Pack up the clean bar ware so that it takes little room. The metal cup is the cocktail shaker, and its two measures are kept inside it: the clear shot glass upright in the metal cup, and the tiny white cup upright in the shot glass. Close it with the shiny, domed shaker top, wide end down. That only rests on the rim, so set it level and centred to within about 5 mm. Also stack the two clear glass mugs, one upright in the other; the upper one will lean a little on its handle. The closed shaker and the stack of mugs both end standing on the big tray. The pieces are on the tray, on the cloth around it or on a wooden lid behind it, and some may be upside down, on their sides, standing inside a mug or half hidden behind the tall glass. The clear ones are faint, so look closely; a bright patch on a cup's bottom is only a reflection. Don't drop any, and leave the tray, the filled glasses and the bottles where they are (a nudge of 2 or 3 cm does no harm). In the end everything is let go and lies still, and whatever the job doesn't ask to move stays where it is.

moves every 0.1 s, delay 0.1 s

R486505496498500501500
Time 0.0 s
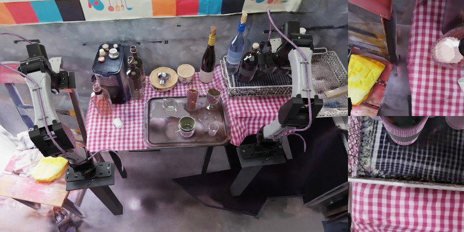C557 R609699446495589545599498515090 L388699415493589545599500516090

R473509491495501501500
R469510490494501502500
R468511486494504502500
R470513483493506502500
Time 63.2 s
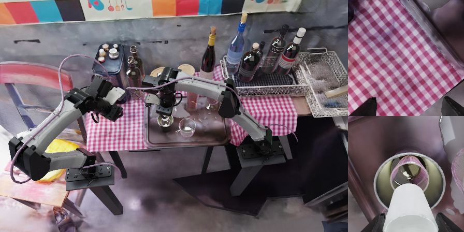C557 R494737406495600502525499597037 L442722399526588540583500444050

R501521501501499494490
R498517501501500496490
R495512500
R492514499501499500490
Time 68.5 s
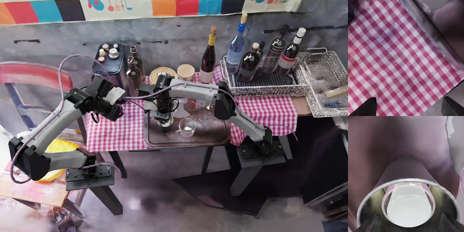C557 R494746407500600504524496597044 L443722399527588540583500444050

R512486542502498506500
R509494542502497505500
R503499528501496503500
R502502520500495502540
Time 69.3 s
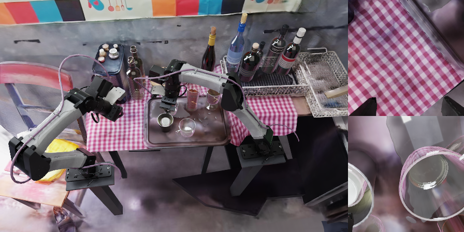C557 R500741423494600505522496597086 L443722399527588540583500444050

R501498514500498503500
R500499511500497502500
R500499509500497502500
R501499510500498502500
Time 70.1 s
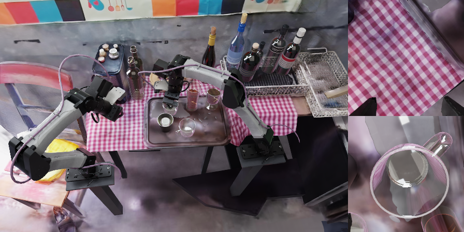C557 R502741430492600505522496598089 L443722399527588540583500444050

R498500502
R498499502
R498500502
R499500502
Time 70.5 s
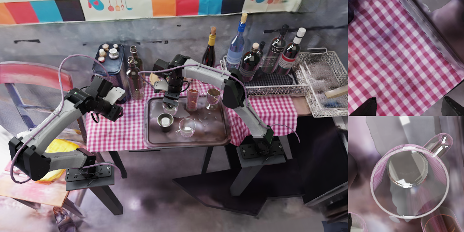C557 R502741430492600505521497598089 L443722399527588540583500444050

hold
hold
hold
hold
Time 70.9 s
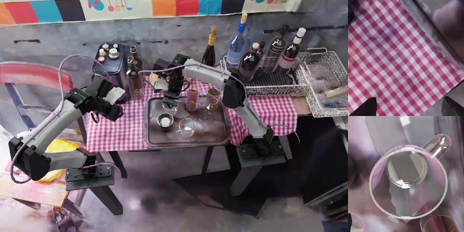C557 R502741431491599505520497598089 L443722399527588540583500444050

hold
R493510502500499502500
R489518504500499504500
R489520503500499503500
R494524502
R496523502499500500500
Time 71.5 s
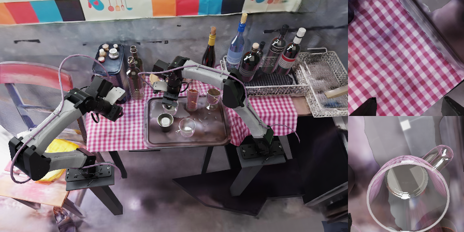C557 R500743431488599505520497598089 L443722399527588540583500444050

R498526500
R500522500
R501521499
R502520499498500498500
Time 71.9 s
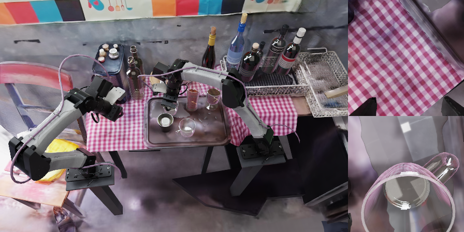C557 R499748432487599505520498598089 L443722399527588540583500444050

R503519499498500497500
R503518499498500497500
R504520498497500497500
R505524498497500496500
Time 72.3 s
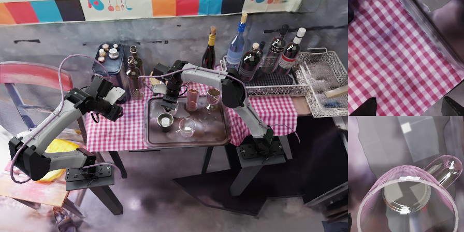C557 R499750432486599505520498598089 L443722399527588540583500444050

R505522497497500496500
R504519498498500496500
R503517498498500496500
R504517497498500496500
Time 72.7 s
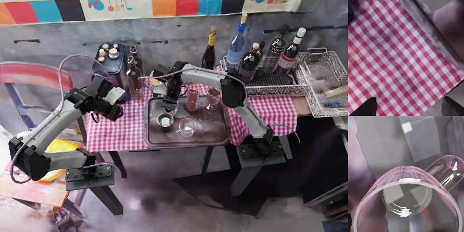C557 R499751432487599504520499598089 L443722399527588540583500444050

R504517497498500496500
R504517497498500496500
R504516498498500496500
R503514498498500497500
R502509498
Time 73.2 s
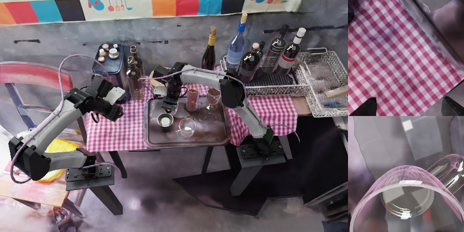C557 R499754432488599503520499598089 L443722399527588540583500444050

R501504499
hold
hold
hold
R500499500500500500460
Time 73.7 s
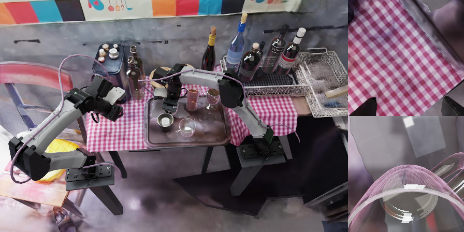C557 R500756431490599502520500598089 L443722399527588540583500444050

R500499500500500500460
R500499500500500500460
R500499500500500500460
R499499500500500500460
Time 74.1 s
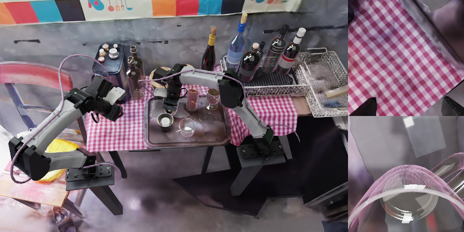C557 R500756431490599502520500598078 L443722399527588540583500444050

R499489501
R499479501
R499464500502499502490
R500450499504498504490
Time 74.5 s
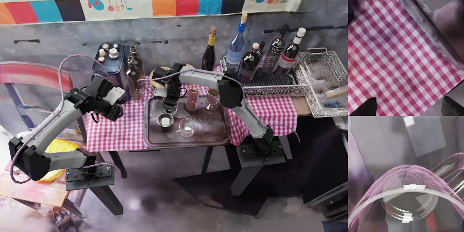C557 R500755431491600502520500598078 L443722399527588540583500444050

R508440489506497504490
R516432481507497504490
R524434473506498503490
R529443467505500502490
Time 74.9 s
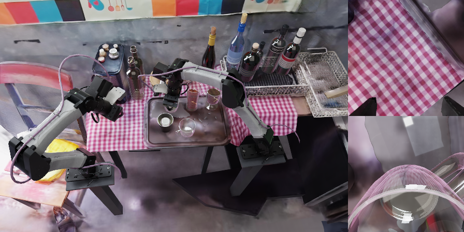C557 R501744429490599503518499598078 L443722399527588540583500444050

R531459467503502500490
R531475467501505498490
R528482467501507498490
R525483468501507499490
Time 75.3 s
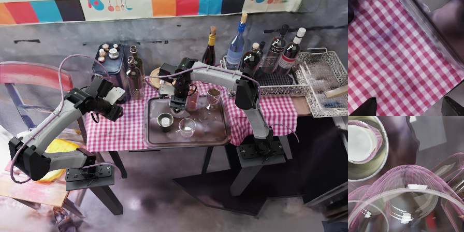C557 R510736418492600502517499599078 L443722399527588540583500444050

R517481477502506502490
R513481482503506503490
R511483485503506504490
R510485485502505503490
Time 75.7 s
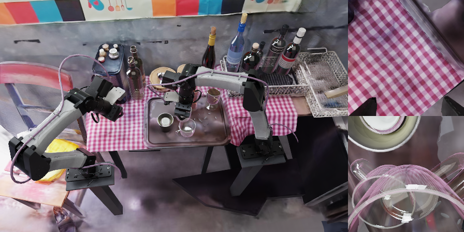C557 R516736409496600501520500598078 L443722399527588540583500444050

R508485486502504504490
R505485489503504504490
R506485491503504504490
R505485492503504504490
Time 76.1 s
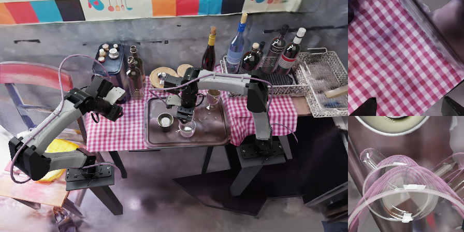C557 R518736404497600500522501597078 L443722399527588540583500444050

R505484493503503505490
R505484493503503505490
R505484494503503505490
R503484496503503504490
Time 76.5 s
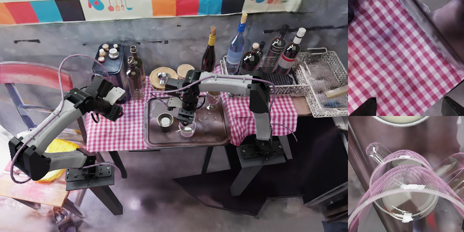C557 R519737402497600500524501597078 L443722399527588540583500444050

R502485498503502504490
R501485500503502504490
R501485500503502504490
R502485500503502504490
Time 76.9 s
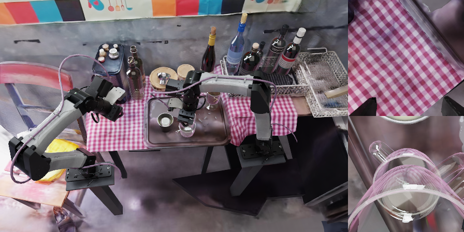C557 R520737401497600500525501597078 L443722399527588540583500444050

R502485500503501504490
R501486500503501504490
R501490500502501503490
R501497501
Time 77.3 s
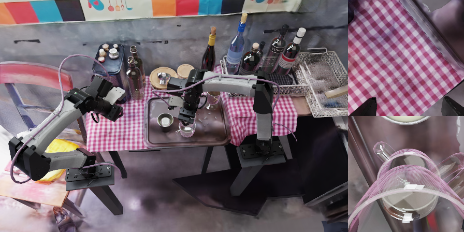C557 R520733400493600501525501597078 L443722399527588540583500444050

R501501502
R501503501
R500502501
hold
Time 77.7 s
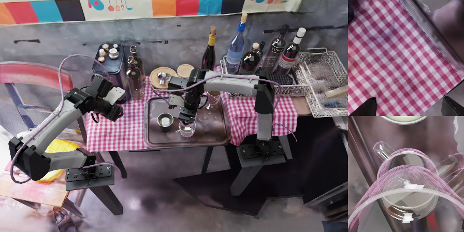C557 R520732401493600502526500597078 L443722399527588540583500444050

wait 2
R497506501500500502490
R494511500501499504490
R495516500501499503490
R494513500501499504490
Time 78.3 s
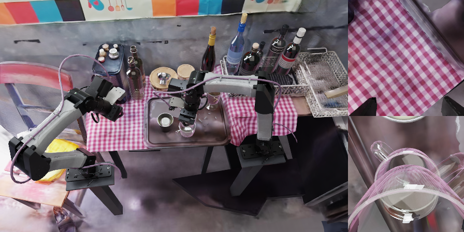C557 R520736401494600502526500597078 L443722399527588540583500444050

R493509501501500504490
R494503500501499504490
R496502500501499503490
R498502499
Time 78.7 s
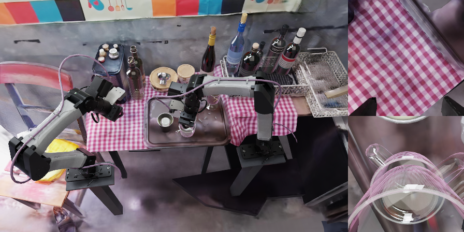C557 R520740401493600502526500597078 L443722399527588540583500444050

R500504499
R501504498500499501490
R501504498
hold
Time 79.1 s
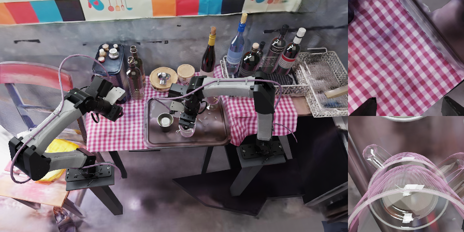C557 R521742401493600502526500597078 L443722399527588540583500444050

hold
hold
hold
R500500499500500499514 L508500512500497500540
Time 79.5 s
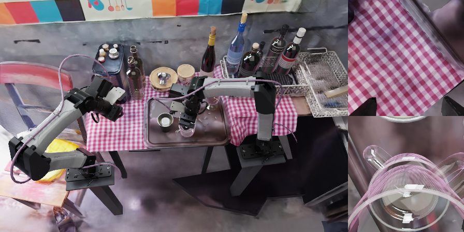C557 R520743401492600503526500597078 L443722399527588540583500444050

R500500499500500499512 L517501524501495500540
R500500499499500499512 L522499532502493500521
L527498539504492499500
L527496541505490499500
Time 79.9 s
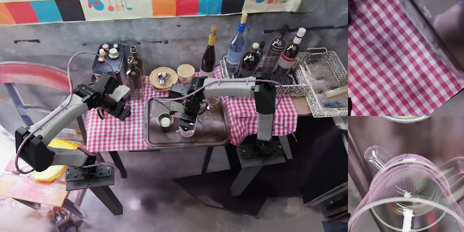C557 R520743400492600503526500597089 L447725405524589538584500446089

L528492542507489498500
L521492533506491498500
R499493501 L520495533506491498500
R499487501 L521496534506490498500
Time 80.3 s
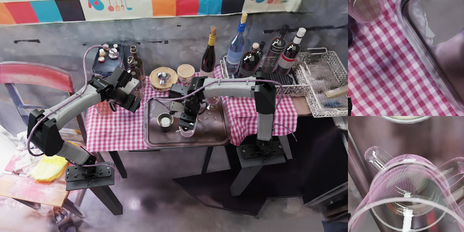C557 R520742400491600503526500597089 L455726415521589542588502452089

R500482500 L527498539506489498500
R502488500 L521498532506491499500
R509487500500501499500 L520498532506491498500
R514484501 L521498533507490498500
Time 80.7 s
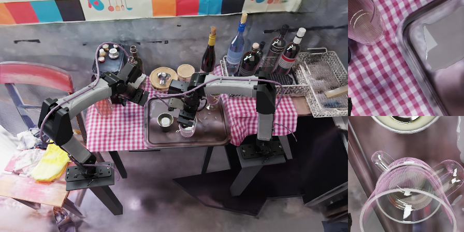C557 R519737401489599503526500597089 L462728425518587545591503459089

R517477501501502501500 L527500539507490498500
R514477501 L521500531506491499500
R520479504502504505500 L520501531506491498500
R526485505502505506500 L520501533507490498500
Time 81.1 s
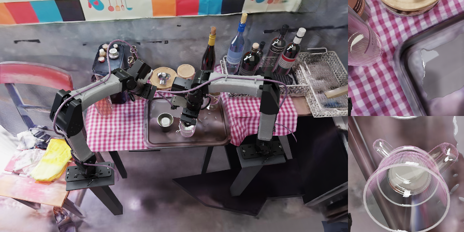C557 R522732400489599504526500597089 L469730434515586549594503465089

R533489506503507506500 L525502539508489498500
R526494505502506505500 L520503531506491499500
R523494505503506505500 L519504531506491498500
R523495506503506506500 L519503533507490498500
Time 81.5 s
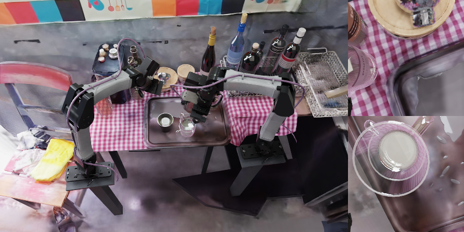C557 R532726401483598506531500595089 L476732444513583554596503472089

R529494507504507507500 L523505540508489497500
R523494506504506506500 L518505531507491498500
R522492507504506507500 L516507531506491498500
R523493507504506508500 L516506533507490498500
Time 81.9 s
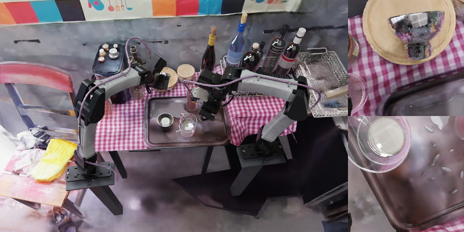C557 R540723402477597510536499593089 L482736454510581558598502479089

R530494508504507508500 L521506541509489497500
R522494505504506507500 L515507531507490498500
R523492505504506508500 L507505518505493500500
R525494505504506507500 L501500507503495500500
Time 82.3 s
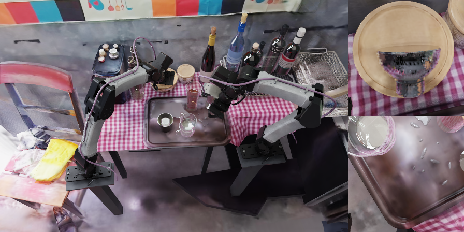C557 R548719404469594515542499591089 L488739464508577563599501487089

R529496506504507507500 L501495505503497500500
R520497504503505506500 L501495504503497500500
R516500502503503504500 L501496504503497500500
R514503501502502503500 L501498503502498500500
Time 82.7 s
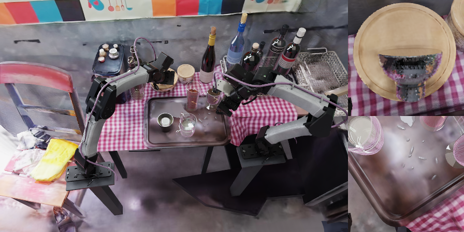C557 R556716405462590522550499587089 L488739465507577564599501489089

R514504501502502503500 L501498503
R513502501502502503500 L501500502
R510502500502501502500 L500501501
R508504499501501502500 L500503500
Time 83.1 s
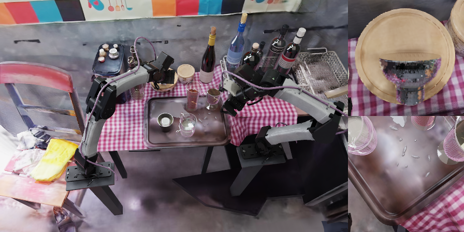C557 R561715406459587527553499585089 L488737465506575565599501490089

R507505499 L500503500
R508505500501501501500
R507504500501500501500
R504505500
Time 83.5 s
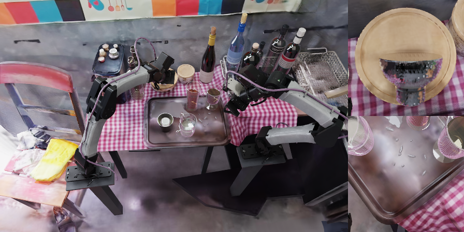C557 R564714406458586529555499583089 L488738465506576565600501490089

R501506500
R499507499
R498507499
R498507499
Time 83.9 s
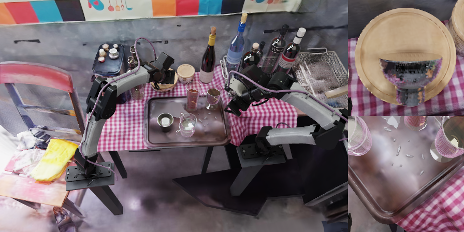C557 R565713406457585530556498583089 L488738466506575565600501490089

R498507499
R498505500
R497501501
R497499501
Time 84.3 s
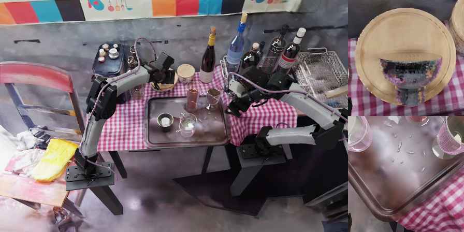C557 R565715405458586529555499584089 L488738466506575565600501490089

R498499502
R499499501
hold
hold
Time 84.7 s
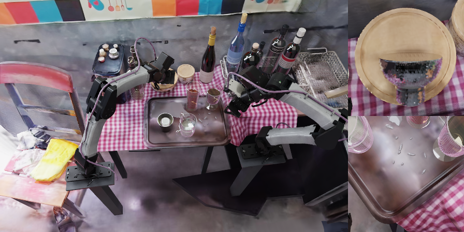C557 R565715405457586529554499584089 L488738466506575565600501490089

hold
L502505508
L505511516501501499500
L506517522
L505519523
L501510519
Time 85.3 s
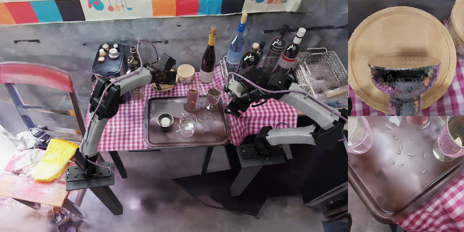C557 R565715406457586529554499584089 L490743468506576565599501490089

L500505519
L500502518
L502503518502501499500
L500505514
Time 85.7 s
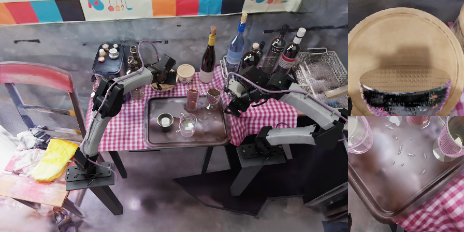C557 R565715406457586529554499584089 L490747473506576565599501490089

L499505512
L499504510
L499502511
L499503512
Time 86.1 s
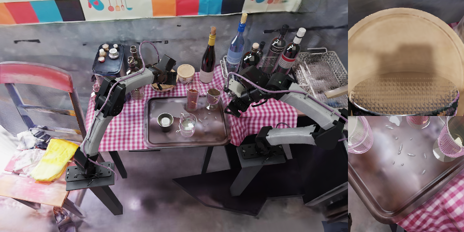C557 R565715406457586529554499584089 L490750475505576565599502489089

L498503512500500499500
L498503511
L498500509
L498499506
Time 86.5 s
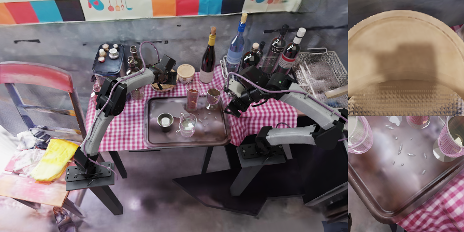C557 R565715406457586529554499584089 L490752477505576565599502490089

L499497505
L498497505
L498498504
L498499503
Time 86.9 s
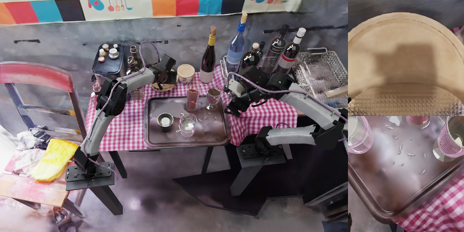C557 R565715406457586529554499584089 L490752478506575565599501490089

L498500502
hold
hold
hold
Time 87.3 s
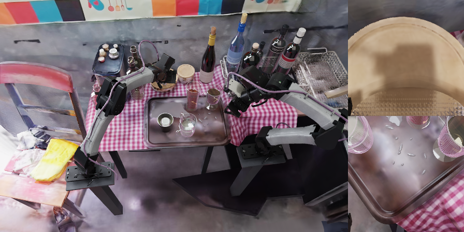C557 R565715406457586529554499584089 L490752479506575566599501490089

hold
L500501499500500500460
L500500500500500500460
L500500500500500500460
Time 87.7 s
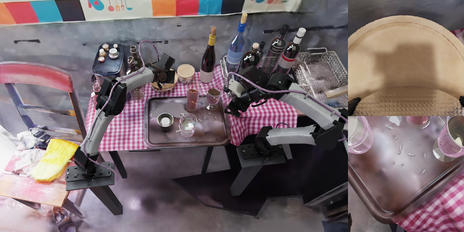C557 R565715406457586529554499584089 L490752478506576565599501489074

L500500500500500500460
L500500500500500500460
L500489500
L500477500
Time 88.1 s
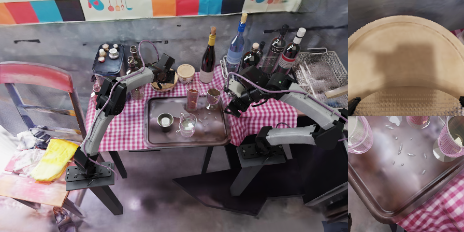C557 R565715406457586529554499584089 L490752478506576565599501489074

L500474489496496496490
L500475478492491492490
L497485465487486489490
L497484457485482486490
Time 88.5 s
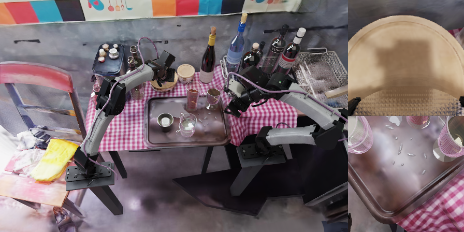C557 R565715406457586529554499584089 L489750476505579561600499493074

L499477454486480484490
L500473452487479483490
L499475451486479484490
L497480451485478485490
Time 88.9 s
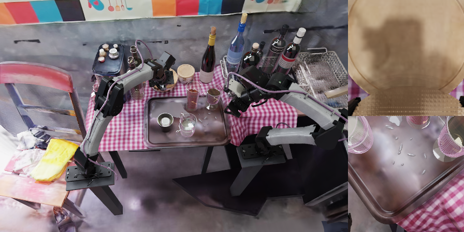C557 R565715406457586529554499584089 L488748465505587549598488512074

R485501504501498503473 L496484453484479486490
R470501507502496506473 L496485454484480487490
R467500509503496507485 L497485462488484489490
R458498510504495510500 L498483463488485490490
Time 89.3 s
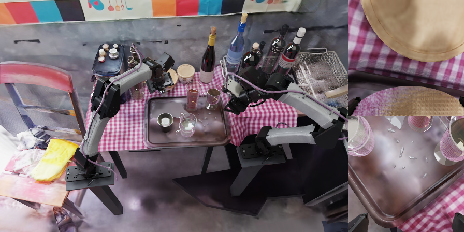C557 R562716406456585529553499585063 L488747454507593537592480533074

R453496511505496512500 L499482463488485490490
R453495510505496512500 L499482465489486490490
R451492511506496513500 L498483464488485490490
R449492512506496514500 L497483464487485490490
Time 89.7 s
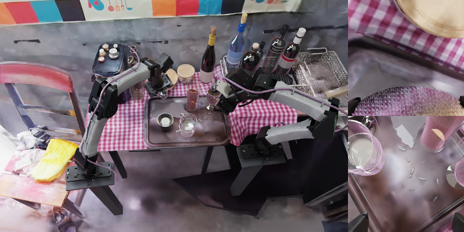C557 R550719408450582527548500588063 L487745446511596527585477548074

R453492510506496513500 L498484468488486491490
R451493509506496514500 L497484468487486491490
R449492509506496515500 L496485467486485491490
R453491508506496514500 L495485469487486492490
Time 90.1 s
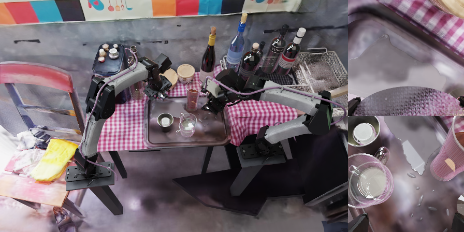C557 R539719410443577528544500590063 L488744441515597519577477559074

R452491508506496514500 L495484469487485492490
R449490507507496515500 L494483469486484492490
R454491506506496514500 L493484472487486493490
R453492506506496514500 L492484472486485493490
